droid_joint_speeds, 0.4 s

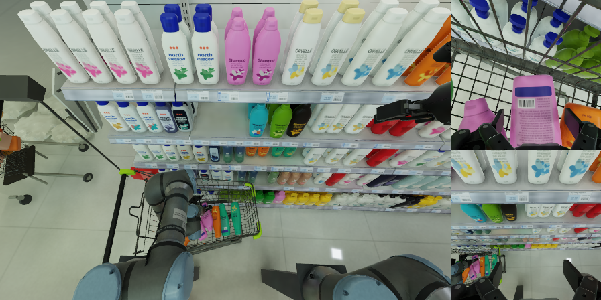R joints -73 -53 -113 -78 81 15, 371 -373 411, 47 -2 -88, 0 -100 2, 88. L joints -80 -212 -79 34 82 -13, 400 201 -659, 24 -11 -96, 35 -92 19, 87. Camera 68 2 755, 52 4 -85, 4 -100 -2

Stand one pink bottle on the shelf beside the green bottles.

[0.00, 0.00, 0.00, 0.00, 0.00, 0.00, 0.00, -0.01, -0.09, 0.14, -0.01, 0.00, -0.01, 0.00]
